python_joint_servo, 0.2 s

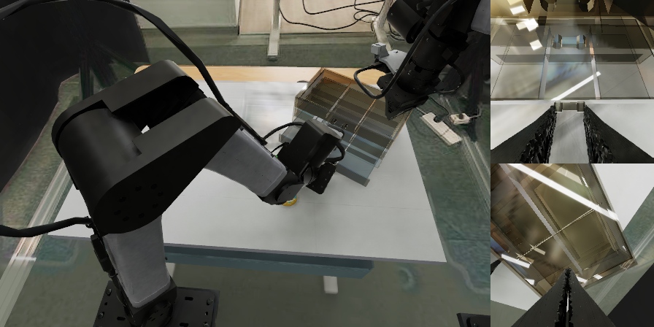R joints 25 121 110 -72 0 0, 394 -121 112, 10 5 -99, 42 -91 0, 3. L joints -46 105 43 19 -12 -9, 320 20 21, 63 -39 -67, -53 -85 -1, 34. Camera -55 123 558, 56 9 -82, 9 -99 -5
right.servo_j([0.442, 2.116, 1.915, -1.251, 0.000, -0.003])
right.gripper.move(0.003)
left.servo_j([-0.811, 1.833, 0.744, 0.339, -0.203, -0.165])
left.gripper.move(0.034)

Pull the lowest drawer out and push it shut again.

right.servo_j([0.444, 2.152, 1.867, -1.250, 0.000, -0.009])
right.gripper.move(0.002)
left.servo_j([-0.783, 1.941, 0.883, 0.334, -0.186, -0.149])
left.gripper.move(0.029)
